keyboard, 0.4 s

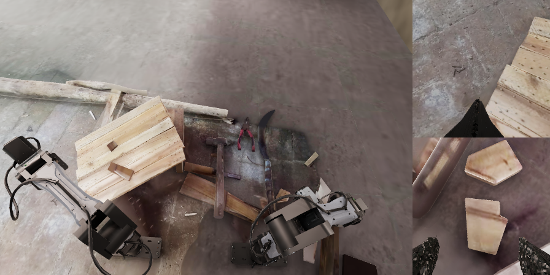R 371 908 268, -24 91 34, 85 3 52, 72. L -508 746 349, -42 85 33, 62 0 78, 0. Camera 977, 2 83 55, 100 -2 0

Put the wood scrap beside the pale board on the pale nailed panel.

R> f15 w3
